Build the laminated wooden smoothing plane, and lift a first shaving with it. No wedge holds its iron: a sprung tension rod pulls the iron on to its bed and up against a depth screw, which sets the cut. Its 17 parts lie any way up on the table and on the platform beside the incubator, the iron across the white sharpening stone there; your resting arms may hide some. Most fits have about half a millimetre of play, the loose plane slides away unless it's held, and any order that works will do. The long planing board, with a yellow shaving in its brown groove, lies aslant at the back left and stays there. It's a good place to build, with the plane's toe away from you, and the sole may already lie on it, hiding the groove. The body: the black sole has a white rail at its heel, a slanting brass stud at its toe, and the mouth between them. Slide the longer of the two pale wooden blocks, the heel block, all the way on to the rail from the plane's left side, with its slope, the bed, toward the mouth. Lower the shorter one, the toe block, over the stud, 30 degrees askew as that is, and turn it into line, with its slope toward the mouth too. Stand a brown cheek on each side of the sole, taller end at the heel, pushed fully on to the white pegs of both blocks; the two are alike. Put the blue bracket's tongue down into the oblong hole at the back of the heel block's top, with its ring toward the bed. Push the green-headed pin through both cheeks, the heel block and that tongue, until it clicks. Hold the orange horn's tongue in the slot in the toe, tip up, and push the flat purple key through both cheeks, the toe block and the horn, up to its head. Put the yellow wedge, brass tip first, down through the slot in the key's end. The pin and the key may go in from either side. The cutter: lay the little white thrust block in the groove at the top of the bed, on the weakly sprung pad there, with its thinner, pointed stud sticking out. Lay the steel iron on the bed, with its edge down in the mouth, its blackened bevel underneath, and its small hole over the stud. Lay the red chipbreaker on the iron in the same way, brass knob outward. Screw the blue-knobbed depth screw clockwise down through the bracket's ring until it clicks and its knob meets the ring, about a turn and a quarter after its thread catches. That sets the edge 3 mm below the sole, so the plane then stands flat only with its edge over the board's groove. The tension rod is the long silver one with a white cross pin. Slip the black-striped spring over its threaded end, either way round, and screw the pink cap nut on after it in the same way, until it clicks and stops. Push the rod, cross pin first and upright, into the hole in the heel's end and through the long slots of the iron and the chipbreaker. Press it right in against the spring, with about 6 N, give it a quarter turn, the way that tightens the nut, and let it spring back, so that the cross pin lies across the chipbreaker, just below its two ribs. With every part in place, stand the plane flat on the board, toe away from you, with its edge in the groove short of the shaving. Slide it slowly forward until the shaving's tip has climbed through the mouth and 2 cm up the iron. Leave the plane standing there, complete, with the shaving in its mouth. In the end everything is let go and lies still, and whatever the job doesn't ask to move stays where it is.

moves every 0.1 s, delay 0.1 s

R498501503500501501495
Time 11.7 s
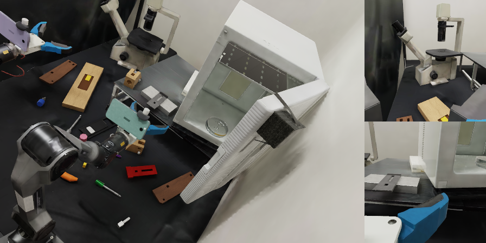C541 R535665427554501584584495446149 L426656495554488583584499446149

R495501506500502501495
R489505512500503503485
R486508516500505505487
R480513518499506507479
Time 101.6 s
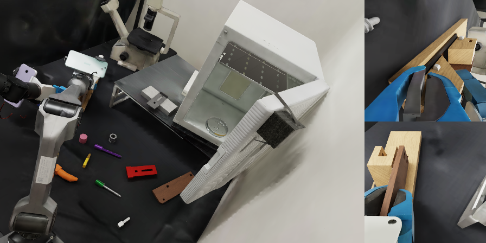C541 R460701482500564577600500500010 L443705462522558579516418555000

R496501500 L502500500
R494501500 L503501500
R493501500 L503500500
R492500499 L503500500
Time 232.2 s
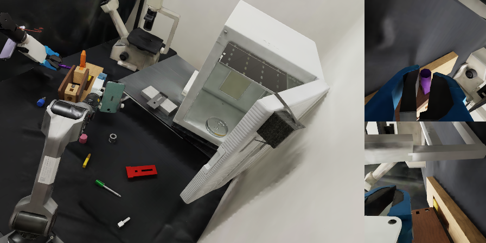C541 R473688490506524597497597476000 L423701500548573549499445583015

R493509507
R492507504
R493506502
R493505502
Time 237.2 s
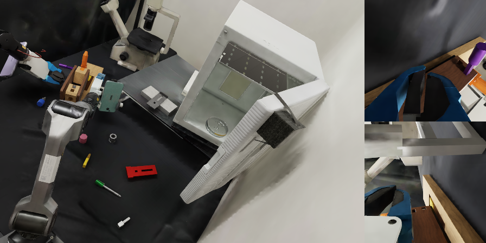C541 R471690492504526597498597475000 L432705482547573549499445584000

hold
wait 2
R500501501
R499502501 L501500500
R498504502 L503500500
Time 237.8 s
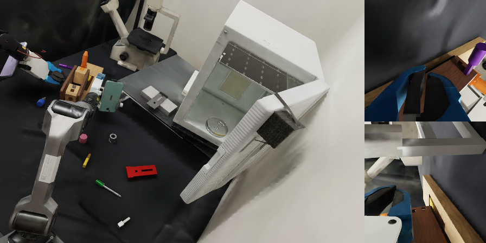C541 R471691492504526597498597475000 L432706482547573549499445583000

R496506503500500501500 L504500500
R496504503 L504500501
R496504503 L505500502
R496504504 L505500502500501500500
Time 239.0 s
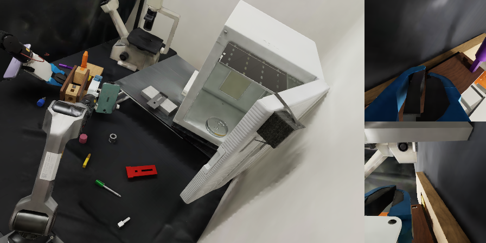C541 R468697495503526597496597474000 L436707481547574548500445584000

R497501503 L507497504
R499499502 L508498504
L508498503
L508497502
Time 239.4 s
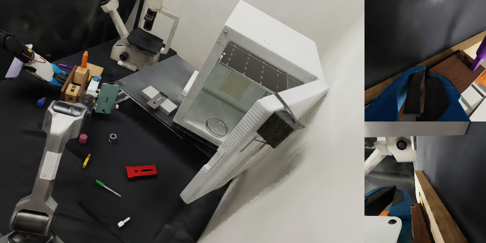C541 R467698495503526597497597474000 L437707481547574548500445584000

L509497502
L509496503
L511496502
L512496502
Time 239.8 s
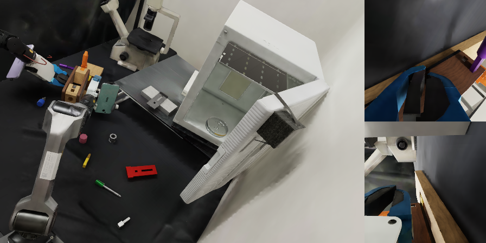C541 R467697495503525597496597475000 L438707482547574549500445583000

L512496501
L510496501
L509497500
L509497500
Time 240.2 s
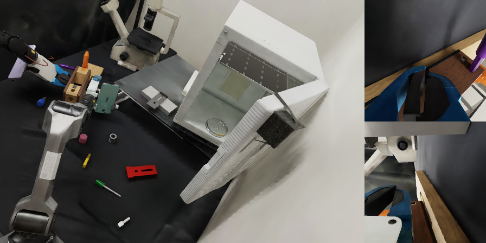C541 R467697495503525597496597475000 L439707482547574549500445583000

L508496500
L508497500
L508497500
L507497500
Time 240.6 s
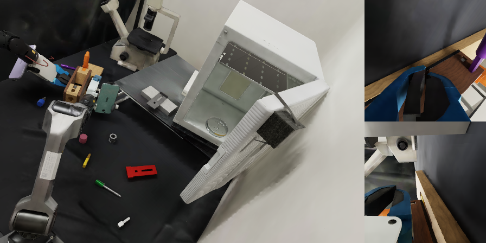C541 R467697495503525597496597475000 L440707482547574549500445583000

L505498500
L503498499
L501499499
hold
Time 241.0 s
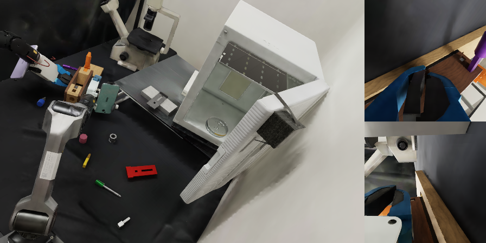C541 R467697495503525597496597475000 L441706482547573549501444583000

hold
L501499499
R499500500 L502499499
R498500501 L503499499500501499500
R498500502 L504499500500502500500
R498500502 L505499500500503500500
R498500502 L505499501501504500500
R497501502 L504499501501504500500
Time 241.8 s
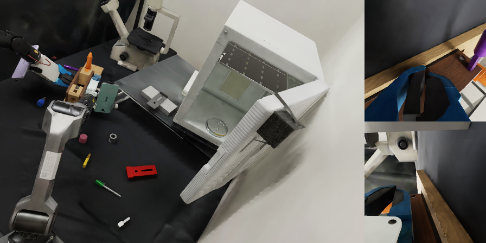C541 R466696496503524597495597476000 L443706482549573547502445583000

R497501502 L504499502500504501500
R497502502 L503500502500503501500
R495503502 L503500502
R493503502 L503500501500502500500
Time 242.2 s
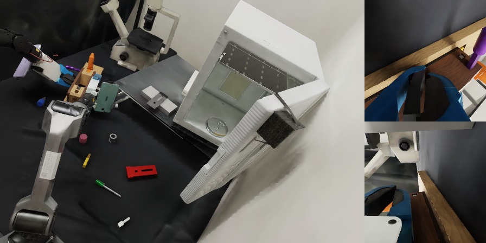C541 R467696497504524597494597476000 L445705482550573546505445583000

R492503502 L502500501
R491503501 L502500501
R490503501
R490503500
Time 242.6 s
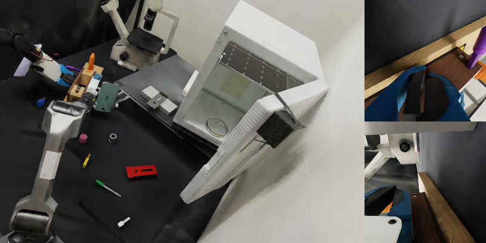C541 R467696497505524597494597476000 L445705482551573545506445583000

R489503500
R489503500
R489503500
R489503500
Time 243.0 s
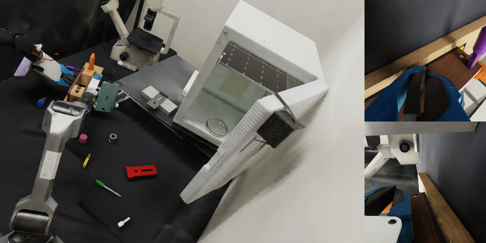C541 R467696497505524597494597476000 L445705482551573545506445583000

R490502500
R491502500
R491502499
R492502499 L500501501
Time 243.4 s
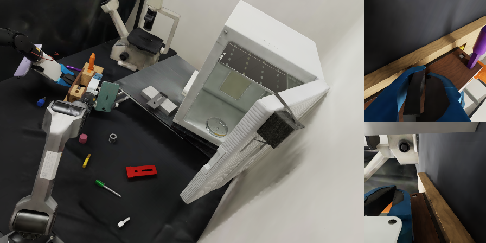C541 R467696498505525597495597476000 L445705482551573545506445583000

R493502499 L499501501
R494502499 L497502501
R495502499 L495502502
R496502499 L489501504501498500500
R496502499 L483500505500497500500
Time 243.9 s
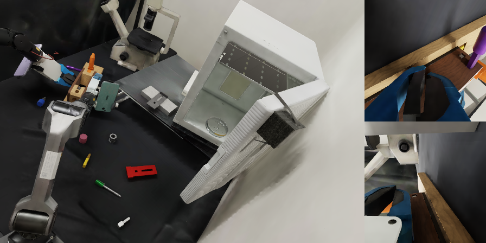C541 R467696498505525597495597476000 L445705482552573544507445583000

R496502499 L472497509500495500500
R498502499 L462494512501493501500
R499502499 L453492514501492502500
R502502499 L449492513500491502500
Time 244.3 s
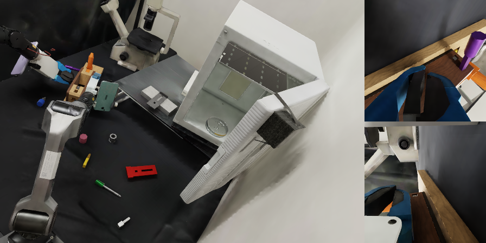C541 R465696498503524597496597476000 L439702485551572548501444583000

R503502499 L452496514499492503500
R503502499 L456500514499493504500
R503502499 L467505518499495504500
R503502499 L477504521499497503500
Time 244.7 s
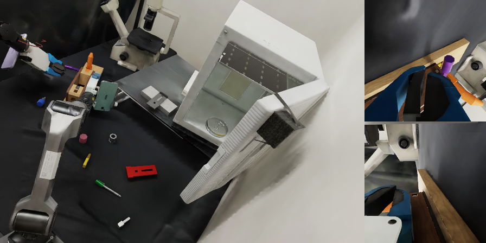C541 R465696498503524597496597476000 L429700490547572551495444583000

R503502499 L483504519500498503500
R503502499 L486508516499499503500
R503502499 L488509512
R503502499 L488509512
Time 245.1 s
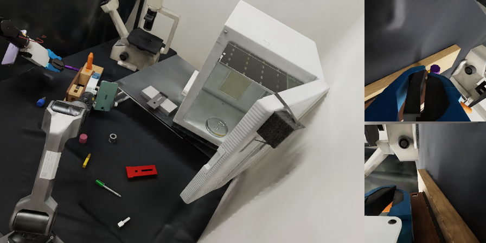C541 R465696498503525597495597476000 L428699496546572552494444582000

R503502500 L488508511
R503500500 L488507510
R503499500 L489507509
R503499500 L489508509
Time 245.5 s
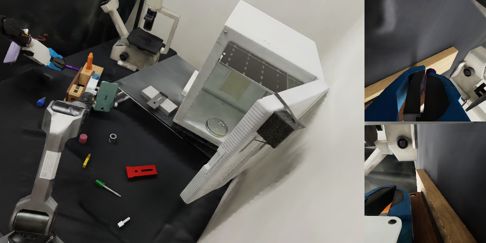C541 R465697497503525597495597475000 L428700499546572552495444583000

R502498501 L489508508
R502498501 L489508507
R502498501 L489508506
R502498501 L488507505
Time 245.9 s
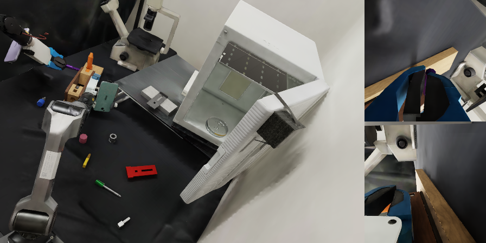C541 R465697497503526597495597475000 L428700500546572551495444583000

R502498501 L488508505
R501498501 L490507503
R502498501 L492506503
R502498501 L494505501
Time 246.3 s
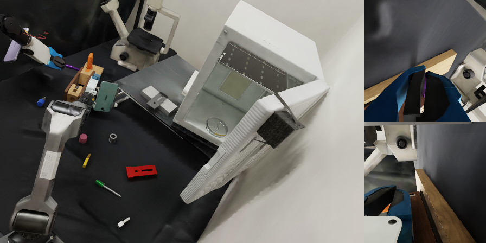C541 R465697497503526597495597475000 L426700501546573552494445583000

R501498501 L496504500
R501498501 L498501499
R501498501 L501498498
R501498501 L501497498
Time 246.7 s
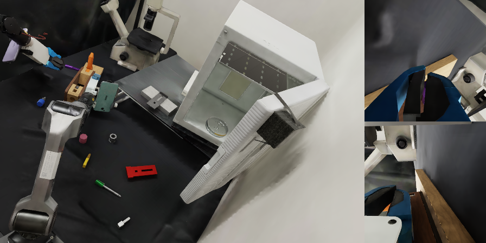C541 R465697497503526597495597474000 L425702502544574551494445583000

R501498500 L501497498
R501498500 L502498497
R500498500 L502498498
L502498498
L501497499
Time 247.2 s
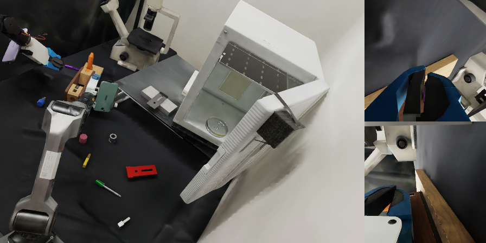C541 R465697497503526597496597474000 L425702501544574551495445583000

R501498500 L501498500
R501498500
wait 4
L502500500
L504500500
L507499500
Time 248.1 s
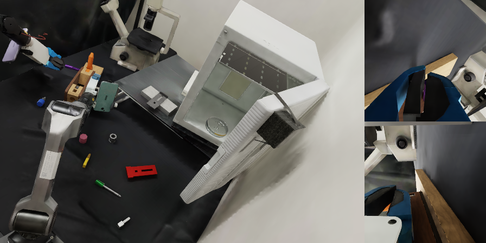C541 R465697497503526597496597475000 L426702501544574551496445583000

L508499501
L509498502
L510498503
L512499502
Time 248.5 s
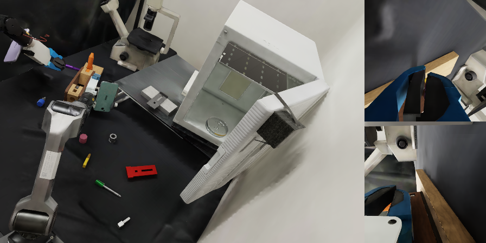C541 R465697497503525597495597475000 L427702501544574552496444583000

L513500501
L513499501
L512499501
L512499501
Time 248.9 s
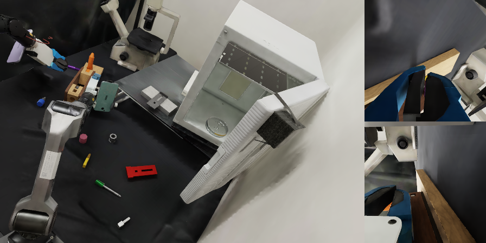C541 R466697497503525597495597475000 L430701501544574552496444583000

L512499501
L513499501
L512499501
L512499501
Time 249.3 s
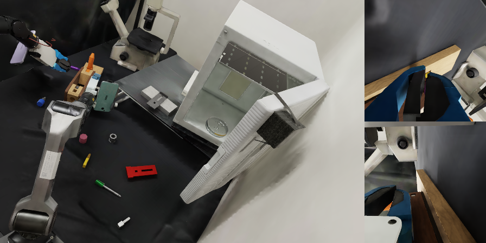C541 R466697497503525597495597475000 L433701500544574552496444583000

L512499501
L512499500
L512499500
L511499501
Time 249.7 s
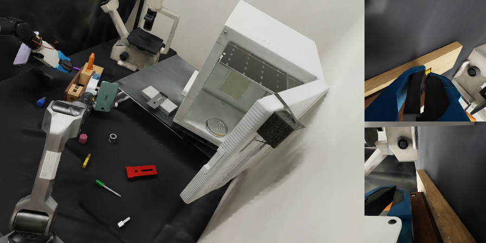C541 R466696497503525597495597475000 L436701500544574552496444583000

L509499501
L510499501
L510498500
L510498500
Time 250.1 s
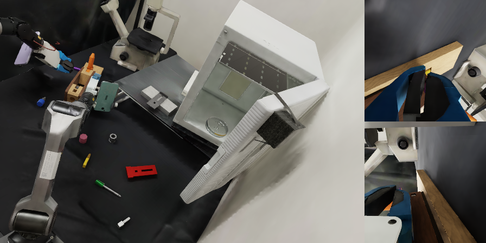C541 R466696497503525597495597475000 L436701501543574552496444583000

L509498500
L509498500
L509498500
L508498500
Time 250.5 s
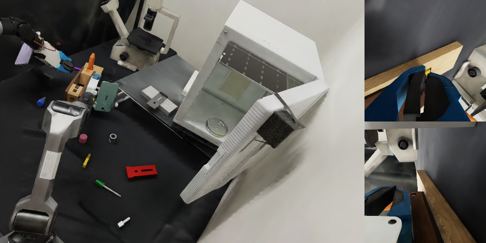C541 R466696497504525597495597475000 L437701501543574552496444583000

R498501500 L507498499
R497501500 L505499499
R496501500 L504499499
R496501500 L504499499
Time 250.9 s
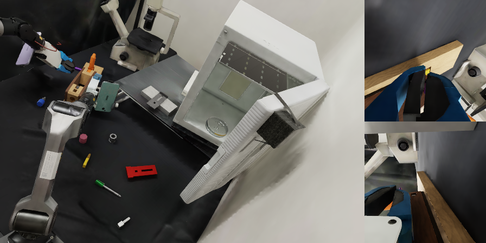C541 R467696497504525597495597475000 L438701501543574552495445583000

R497501500 L504499499
R497501500 L503499499
R497501500 L503499499
R497501500 L503499499
R497501500 L503499499
R497501500 L503499499
R497501500 L502499499
R498501500 L500499499
R499501499 L498499499
R501501499 L496499500
R503501499 L494499500
R504501498 L492499500
R505498495 L487497498
R507496492 L483494497
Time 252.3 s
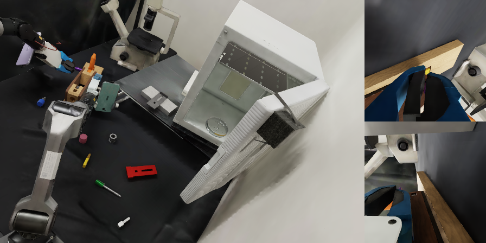C541 R467696497503525597494597475000 L438701501544574551495445583000

R509490484 L476488494
R511483477 L470483493
R513481477 L469486495
R515481482 L469495497499498502500
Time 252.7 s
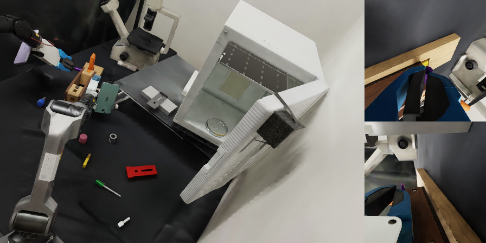C541 R466694491502527596496596473000 L437694498548571552495443582000

R516483487 L470505499498498503500
R517486490501503501500 L472509499497498504500
R517488491501503501500 L473508500498498504500
R517490493501503501500 L475507500498498504500
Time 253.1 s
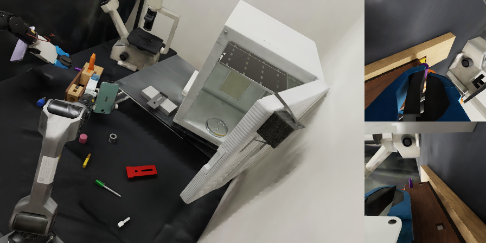C541 R465690487501526596496596474000 L435693498548571552494443582000

R518493494501503501500 L475507501498498504500
R519493493501503501500 L476508501498498504500
R519493492501503500500 L476508501498498504500
R519493494501503500500 L477508501498498504500
